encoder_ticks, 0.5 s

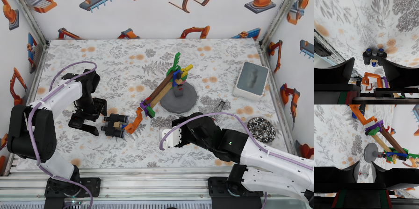R joints 60 51 35 -21 10 -52, 197 -96 156, 56 57 -59, 71 3 70, 39. L joints -12 92 62 -65 -4 -89, 241 225 67, -8 6 -99, 97 -20 -9, 91. Camera -177 -3 948, 50 -1 -87, 0 -100 1
2727,2625,2445,1807,2166,1459,39,1909,3100,2756,1308,1999,1030,91

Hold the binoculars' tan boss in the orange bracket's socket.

2727,2625,2445,1807,2166,1459,39,1918,3103,2762,1354,2020,1015,91
